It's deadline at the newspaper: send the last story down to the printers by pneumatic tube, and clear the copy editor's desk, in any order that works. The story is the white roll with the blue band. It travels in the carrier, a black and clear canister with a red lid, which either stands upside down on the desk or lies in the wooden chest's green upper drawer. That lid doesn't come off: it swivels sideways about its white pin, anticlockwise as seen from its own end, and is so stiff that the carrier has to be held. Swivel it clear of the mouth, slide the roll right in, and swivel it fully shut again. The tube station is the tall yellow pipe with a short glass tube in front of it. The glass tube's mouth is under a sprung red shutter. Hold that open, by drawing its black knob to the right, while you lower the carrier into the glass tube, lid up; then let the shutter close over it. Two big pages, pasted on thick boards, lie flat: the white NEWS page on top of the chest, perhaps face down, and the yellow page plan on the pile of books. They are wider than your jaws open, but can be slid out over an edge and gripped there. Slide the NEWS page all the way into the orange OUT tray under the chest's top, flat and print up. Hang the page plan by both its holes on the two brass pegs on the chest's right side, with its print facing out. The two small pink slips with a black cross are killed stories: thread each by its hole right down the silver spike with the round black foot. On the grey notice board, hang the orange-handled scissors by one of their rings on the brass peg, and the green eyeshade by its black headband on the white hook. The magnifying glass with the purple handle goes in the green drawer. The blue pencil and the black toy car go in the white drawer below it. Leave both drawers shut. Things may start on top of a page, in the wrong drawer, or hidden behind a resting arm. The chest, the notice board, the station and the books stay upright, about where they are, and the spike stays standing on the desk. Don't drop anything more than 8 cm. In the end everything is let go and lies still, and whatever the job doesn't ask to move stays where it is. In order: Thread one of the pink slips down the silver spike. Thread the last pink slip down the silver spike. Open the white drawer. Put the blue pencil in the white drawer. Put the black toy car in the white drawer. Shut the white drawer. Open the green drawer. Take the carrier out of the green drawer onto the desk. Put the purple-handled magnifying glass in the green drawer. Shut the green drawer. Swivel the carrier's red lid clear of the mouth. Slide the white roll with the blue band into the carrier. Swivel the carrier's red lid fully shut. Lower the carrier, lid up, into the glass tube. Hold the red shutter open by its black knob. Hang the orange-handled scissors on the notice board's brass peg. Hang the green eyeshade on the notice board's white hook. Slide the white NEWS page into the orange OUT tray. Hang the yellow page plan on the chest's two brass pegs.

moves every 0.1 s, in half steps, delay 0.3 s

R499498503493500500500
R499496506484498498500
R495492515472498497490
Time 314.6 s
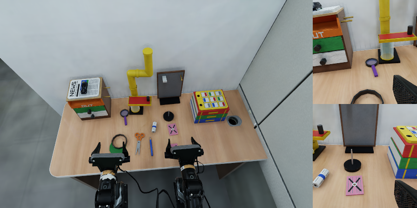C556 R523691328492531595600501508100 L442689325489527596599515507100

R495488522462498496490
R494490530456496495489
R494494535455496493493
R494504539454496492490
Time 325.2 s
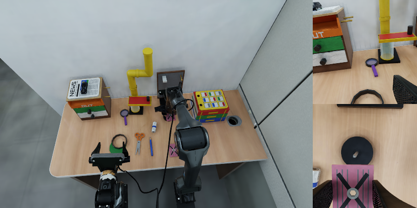C556 R513702372497598518599501510047 L442689325489528596599515507100

R497504528
R498506516
R499508510
R499512510
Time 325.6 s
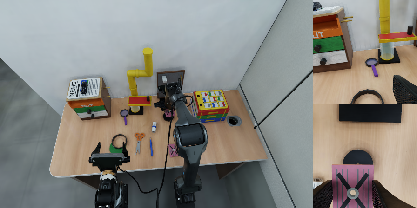C556 R512700378496598520599501510047 L442689325489528596599515507100

R498512511
R499512506
R500516500
R500522496
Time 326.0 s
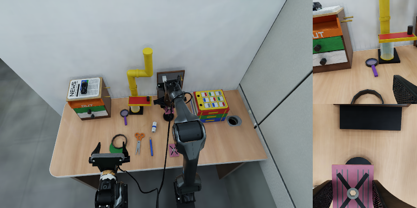C556 R512700381497598519599501510047 L442689325489528596599515507100

R500520496
R500520496
R501522494
R501520494
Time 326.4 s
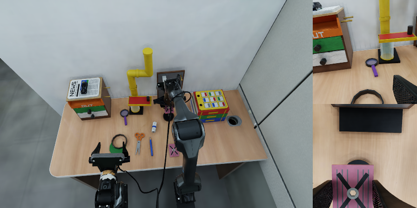C556 R512701382497598519599501510047 L442689325489528596599515507100

R500518493
R500516493
R500516493
R500516493
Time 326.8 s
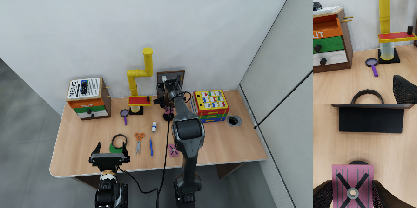C556 R512702382497598519599501510047 L442689325489528596599515507100

R500516493
R501514494
R501508497
hold
hold
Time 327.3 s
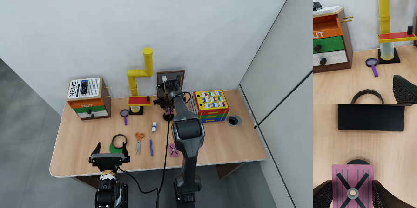C556 R512704381497598517599501510047 L442689325489528596599515507100

hold
R500502500
hold
R500506500
R500508500
R500510500
R500512500
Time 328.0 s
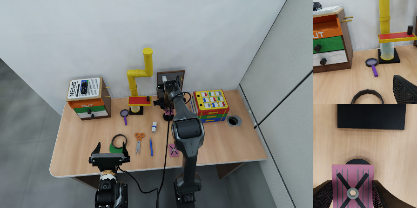C556 R512704381497598517599501511047 L442689325489528596599515507100

R500510500
R498510501
R499510503
R501510502
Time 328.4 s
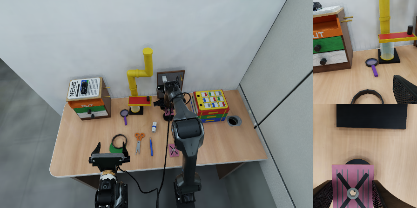C556 R512706381497599517599501511047 L442689325489528596599515507100

R500508500
R500506500
hold
hold
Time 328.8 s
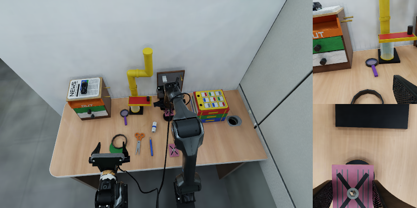C556 R512708381497599517599501511047 L442689325489528596599515507100

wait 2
R500506500
R500512500
R499524503
R499532503
R501536502
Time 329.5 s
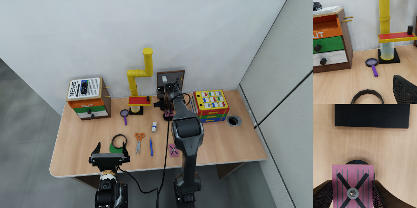C556 R512709381497599517599501511047 L442689325489528596599515507100

R499532503
R499524503
R499520503
R499518503
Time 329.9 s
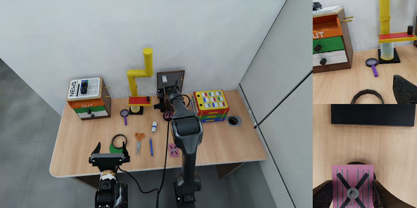C556 R512714381497599517599501511047 L442689325489528596599515507100

R499518503
R499516503
R501516502
R501516502
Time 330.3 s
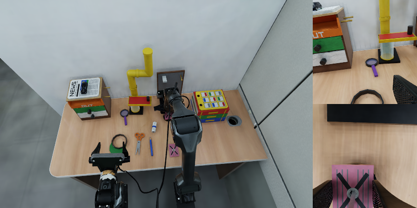C556 R512718381497599517599501511047 L442689325489528596599515507100

R498510501
R498504501
hold
hold
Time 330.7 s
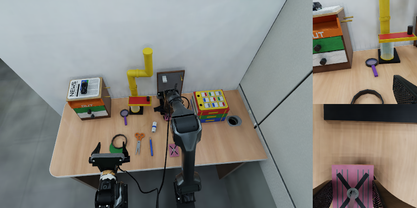C556 R512720381497599517599501511047 L442689325489528596599515507100

hold
R501500502500502500522
R501500502501502502522
R500486500500502500513
R499472498
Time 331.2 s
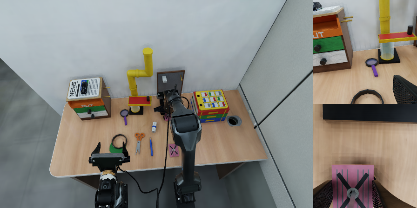C556 R512720381497599517599501511056 L442689325489528596599515507100

R501448497
R502422499
R502410499
R502408496
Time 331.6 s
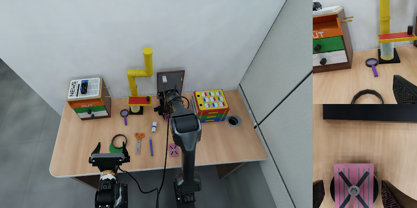C556 R512719381497599516599501511069 L442689325489528596599515507100

R504432473
R506454453
R508478431
R509496415
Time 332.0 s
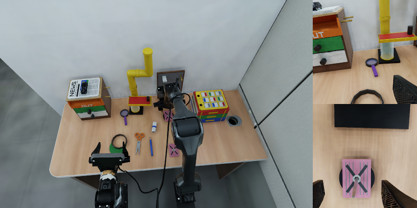C556 R512706381497598517599501510069 L442689325489528596599515507100

R509504411
R508506416
R506504417
R507504419
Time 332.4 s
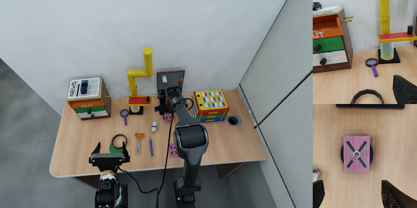C556 R514704368497599516599501510069 L442689325489528596599515507100

R509504418
R509506418
R509506418503502501500
R508506424
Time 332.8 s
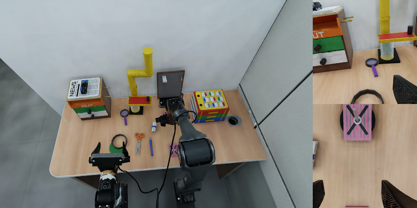C556 R515706353497599516599502510069 L442689325489528596599515507100

R506502446
R505502456
R506500461
R507500462
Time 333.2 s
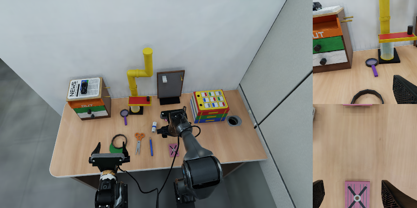C556 R516707340496599516600502509069 L442689325489528596599515507100

R506500465
R504500473
R505500478501502497500
R506500480
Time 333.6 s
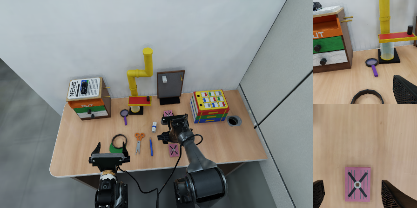C556 R516707334496598517600502509069 L442689325489528596599515507100

R506500480
R506502477
R506502477
R506500484
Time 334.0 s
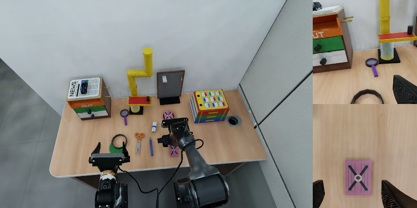C556 R516708331496598518600502508069 L442689325489528596599515507100

R505498490
R505498492
R505500492
R505500492
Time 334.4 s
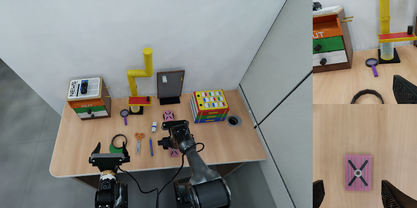C556 R516708329496598518600502508069 L442689325489528596599515507100

R506500494
R506500494
R504500495
hold
hold
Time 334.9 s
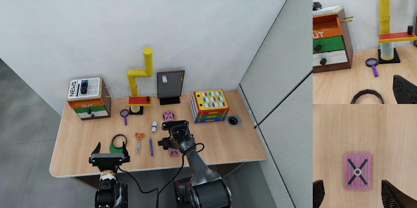C556 R517708329497598518600501508069 L442689325489528596599515507100

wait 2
R499510503
R500522504
R498542508
R499554513
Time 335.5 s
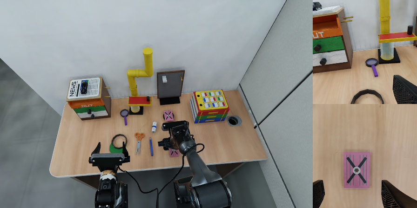C556 R517708328497598517600501509069 L442689325489528596599515507100

R497546514
R497540514
R499536513
R499534513
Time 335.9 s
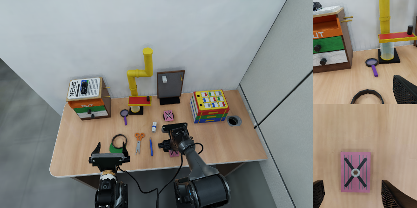C556 R517715328498599517600501509069 L442689325489528596599515507100

R499524510
R499520510
R500520507
R500520507
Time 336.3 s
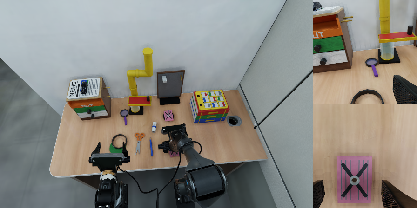C556 R517720329497599517600501509069 L442689325489528596599515507100

R500518507
R500518507
R500518507
R500514507
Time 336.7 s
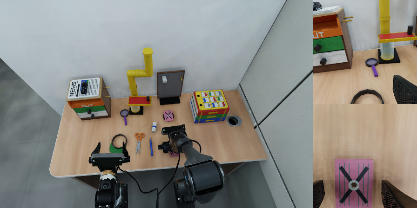C556 R517723329498598517600501509069 L442689325489528596599515507100

R502510506
R500506504
R500504504
R500504504
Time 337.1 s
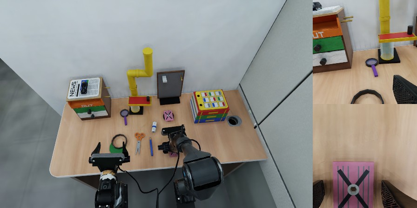C556 R517724330497598517600501509069 L442689325489528596599515507100

R500504504
R500502504
hold
hold
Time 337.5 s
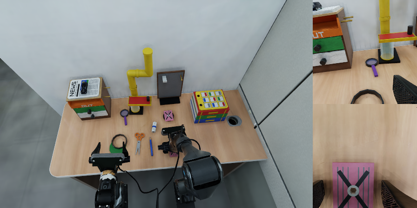C556 R517725330497598517600501509069 L442689325489528596599515507100

hold
R500500500500498500495
R500500500500498500495
R500500500500498500490
R500500500500500500490
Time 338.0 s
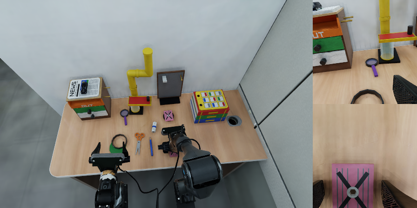C556 R517725330497598518600501509067 L442689325489528596599515507100

R500500500500500500490
R500500500500500500490
R500500500500500500490
R500500500500500500490
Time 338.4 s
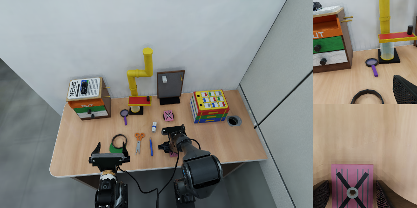C556 R517725330497598518600501509051 L442689325489528596599515507100

R500500500500500500490
R500500500500500500495
R500490500500500500495
R499478498500500500495
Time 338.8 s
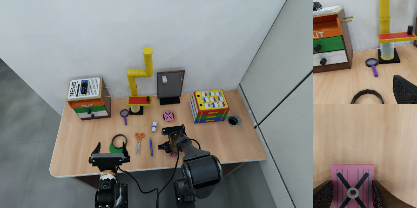C556 R517725330497598518600501509047 L442689325489528596599515507100

R498460508500498500505
R497446521
R491444541
R489446557
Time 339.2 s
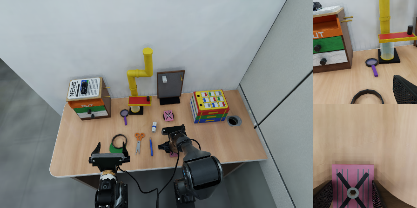C556 R517723330498598517600501509047 L442689325489528596599515507100

R487450565
R486454566
R485456565
R485458565498498501500
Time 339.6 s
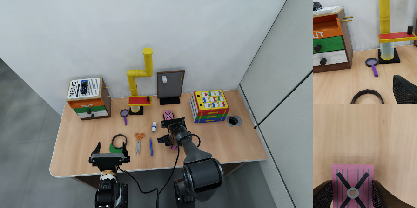C556 R516714339498598519599500510047 L442689325489528596599515507100

R487458565
R487456565
R486456566
R485454565
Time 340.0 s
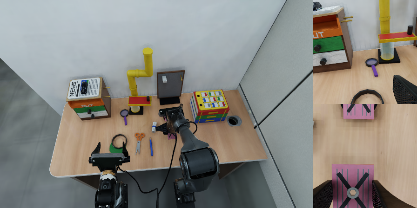C556 R514707353498598519599500511047 L442689325489528596599515507100

R487460556
R489466545
R490472535498498501500
R492478524
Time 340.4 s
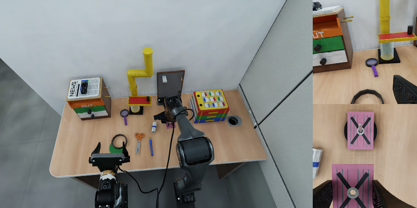C556 R512701364498598519599500511047 L442689325489528596599515507100

R491490520
R494498516
R494502516
R493500512
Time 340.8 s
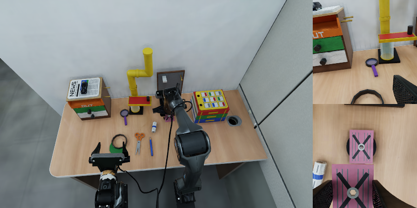C556 R511699368498598518599499512047 L442689325489528596599515507100

R494502506
R495506503
R495508503
R495508503
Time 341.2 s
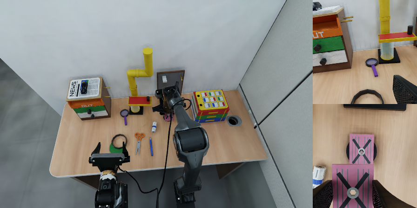C556 R511700370499598517599499512047 L442689325489528596599515507100

R496506500
R496502500
R497498499
R496498498
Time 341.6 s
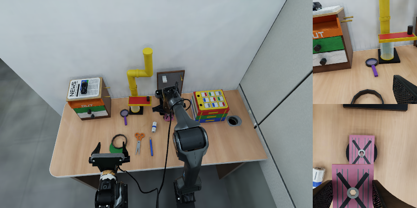C556 R511702371498598518599499512047 L442689325489528596599515507100

R496498498
R497498499
R497496499
R498496501
hold
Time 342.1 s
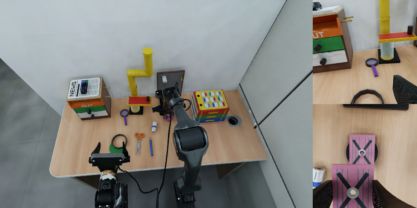C556 R511702370498598517599500512047 L442689325489528596599515507100

hold
R500496512
R501494521
R504492536501504502500
R507494541
R507498536
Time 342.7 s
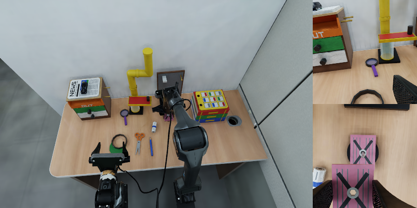C556 R510702372497598518599500512047 L442689325489528596599515507100

R505500523
R504502517
R503504515496502498500
R504506517
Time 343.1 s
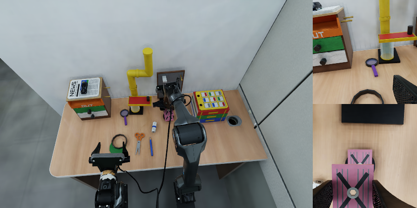C556 R511701378497598520599501511047 L442689325489528596599515507100

R505504511
R503510505
R504514502
R503514501
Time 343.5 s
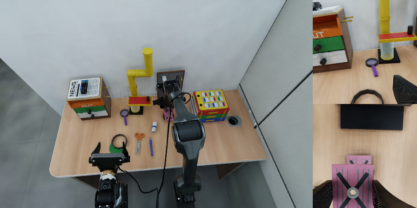C556 R511701381497598519599501510047 L442689325489528596599515507100

R503514501
R503514501
R503512501
R503510501
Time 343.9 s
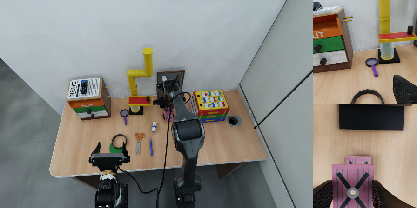C556 R511702381497598519599501510047 L442689325489528596599515507100

R503508501
R503508501
R503508501
R503506501
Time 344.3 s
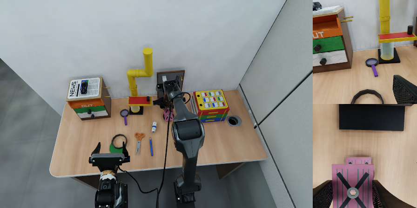C556 R511703381497598518599501510047 L442689325489528596599515507100

hold
hold
hold
hold
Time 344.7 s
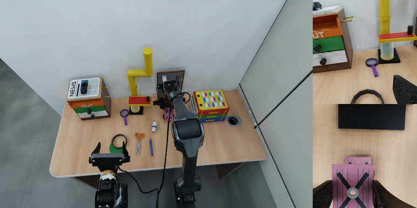C556 R511704381497598518599501510047 L442689325489528596599515507100

R502502499
hold
R500506500
R500508500
R500512500
R501512497
R499512498
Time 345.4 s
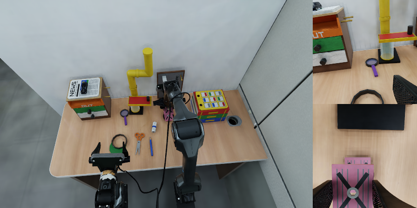C556 R512704381498598518600501510047 L442689325489528596599515507100

R499512498
R500512500
R500512500
R500510500
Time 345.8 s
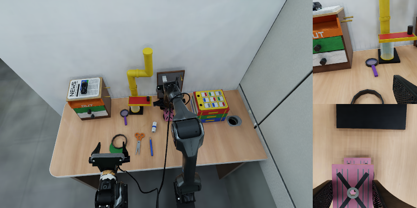C556 R512706381498598518600501510047 L442689325489528596599515507100

R499508498
R499506498
hold
hold
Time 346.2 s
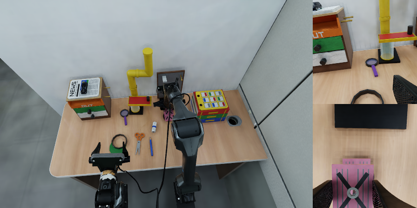C556 R512708381498598518600501510047 L442689325489528596599515507100

hold
R497508499
R497516499
R498528501
R498536501
